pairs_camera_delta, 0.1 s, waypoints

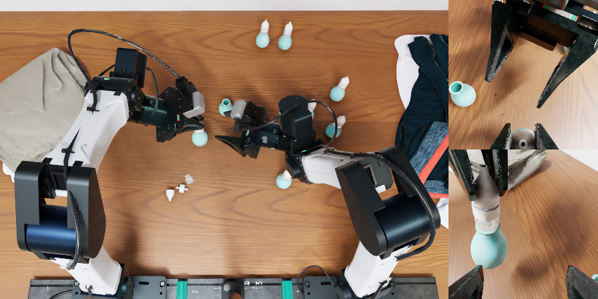R 1 -53 869, -89 -20 42, 34 -90 29, 59. L -56 -59 822, 78 16 60, 11 92 -38, 18. Camera 908, 1 -33 -94

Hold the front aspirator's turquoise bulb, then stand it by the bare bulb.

R: position x=-15 y=+10 z=+20 rotation rx=-2.8 ry=+1.1 rz=+1.2 grip=-1 | L: position x=+2 y=-20 z=-1 rotation rx=+3.3 ry=+4.7 rz=+4.7 grip=-14
